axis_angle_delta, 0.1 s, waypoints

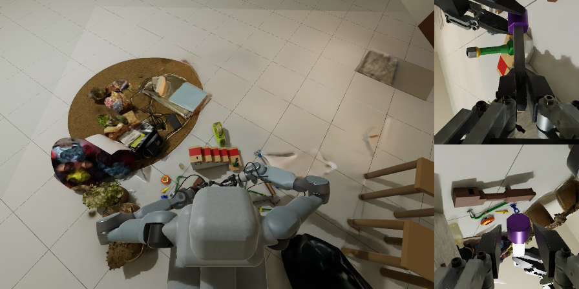R 272 -32 191, -21 81 -55, -90 6 43, 34. L 284 30 211, 48 -69 -54, -36 40 -84, 10. Camera 27 25 1453, 41 -1 -91, 0 -100 2

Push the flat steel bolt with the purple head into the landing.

right position: 0.5 -1.8 1.3; rotation: 0.05 0.56 0.83 0.1; gripper: 3.4
left position: 0.0 0.0 0.1; rotation: 0.99 -0.01 -0.13 0.1; gripper: 0.0
